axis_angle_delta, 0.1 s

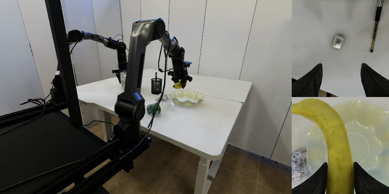R 453 -254 128, 49 9 -87, -1 -99 -11, 31. L 318 86 119, -4 -13 -99, 66 -75 8, 53. Camera -314 -659 376, 70 62 -36, 66 -75 -1

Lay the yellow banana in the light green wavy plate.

right position: 0.4 -4.2 -3.2; rotation: 0.06 0.24 -0.97 8.4; gripper: 0.0
left position: 0.0 -0.3 -1.3; rotation: 0.33 -0.18 -0.93 19.9; gripper: 5.2
